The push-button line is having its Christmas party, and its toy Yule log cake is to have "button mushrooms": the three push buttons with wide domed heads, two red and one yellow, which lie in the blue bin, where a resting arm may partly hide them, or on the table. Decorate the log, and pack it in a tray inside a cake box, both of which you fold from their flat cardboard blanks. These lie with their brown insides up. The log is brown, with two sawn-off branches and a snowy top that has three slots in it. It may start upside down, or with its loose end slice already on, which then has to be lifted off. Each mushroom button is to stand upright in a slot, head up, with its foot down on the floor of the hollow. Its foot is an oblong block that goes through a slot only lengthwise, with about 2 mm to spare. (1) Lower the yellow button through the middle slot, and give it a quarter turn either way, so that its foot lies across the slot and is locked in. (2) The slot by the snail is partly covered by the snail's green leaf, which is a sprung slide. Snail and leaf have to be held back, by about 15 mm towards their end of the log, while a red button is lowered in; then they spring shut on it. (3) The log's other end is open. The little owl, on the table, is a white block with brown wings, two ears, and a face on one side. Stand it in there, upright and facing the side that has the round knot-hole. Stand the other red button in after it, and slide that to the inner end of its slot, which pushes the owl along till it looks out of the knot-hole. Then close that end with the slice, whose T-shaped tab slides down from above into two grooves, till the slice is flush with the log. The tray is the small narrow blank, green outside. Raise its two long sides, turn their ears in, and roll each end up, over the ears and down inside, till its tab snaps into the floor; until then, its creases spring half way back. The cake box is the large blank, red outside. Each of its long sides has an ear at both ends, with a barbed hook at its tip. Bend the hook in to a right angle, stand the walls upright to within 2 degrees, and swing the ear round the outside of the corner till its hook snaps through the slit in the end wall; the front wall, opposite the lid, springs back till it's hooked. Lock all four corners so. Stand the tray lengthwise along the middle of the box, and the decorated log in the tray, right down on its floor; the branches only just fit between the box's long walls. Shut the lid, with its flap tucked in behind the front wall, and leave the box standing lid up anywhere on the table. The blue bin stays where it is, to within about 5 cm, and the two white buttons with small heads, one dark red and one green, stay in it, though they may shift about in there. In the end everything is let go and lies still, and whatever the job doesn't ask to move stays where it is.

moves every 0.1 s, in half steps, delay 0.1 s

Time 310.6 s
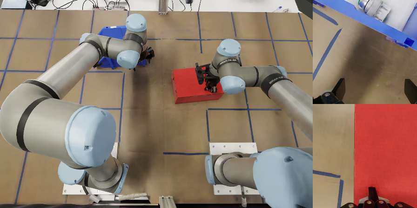C572 R564713340501600491486509599000 L477709371500600500584500554087

R500506500
R500504500
hold
hold
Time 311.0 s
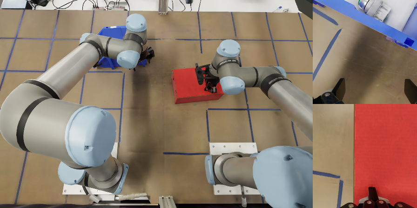C572 R564714340501600490486510599000 L477709371500600500584500554087

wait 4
R500486500
R500474500
R502436490502500499514
R505398484503500501513
R513366457503500501540
R520344435502500499540
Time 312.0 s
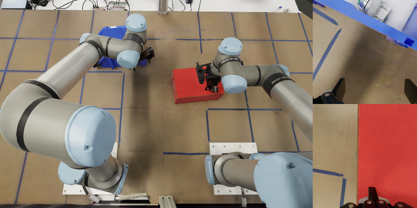C572 R564706339501600490486510599013 L477709371500600500584500554087

R522342423502500499540
R524346417502500499540
R522368425502500499540
R519386433502500499540
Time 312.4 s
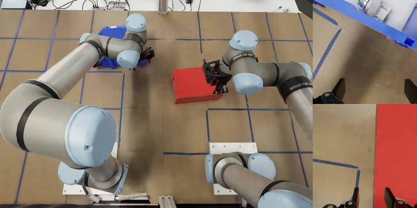C572 R567688330501600491486509599052 L477709371500600500584500554087

R514412450500500500536
R512434462500500500534
R507456476500500500520
R504472486502500499508
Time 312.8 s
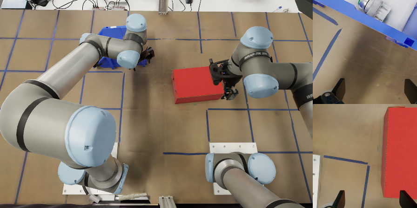C572 R569679324501600490486510599087 L477709371500600500584500554087

R503484494
R501490497
R502494499
R500494500
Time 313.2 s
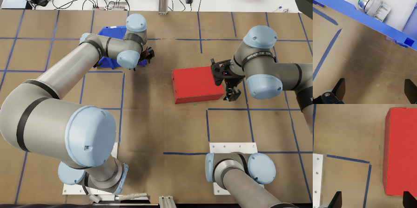C572 R569677323502600491486509599087 L477709371500600500584500554087

R500496500
hold
hold
hold
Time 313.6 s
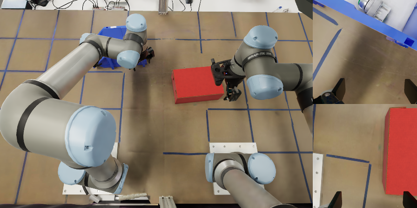C572 R569677323502600491486509599087 L477709371500600500584500554087

hold
hold
hold
hold
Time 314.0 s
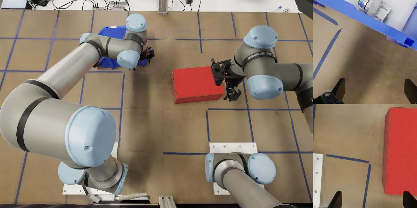C572 R569676323502600491486509599087 L477709371500600500584500554087

hold
hold
hold
hold
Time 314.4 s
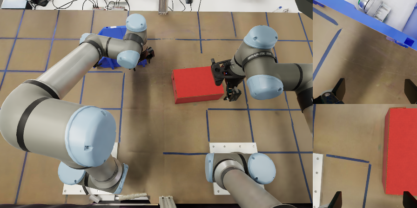C572 R569676323502600491486509599087 L477709371500600500584500554087

hold
hold
hold
hold
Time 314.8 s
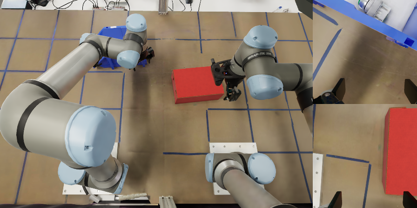C572 R569677323502600491486509599087 L477709371500600500584500554087

done
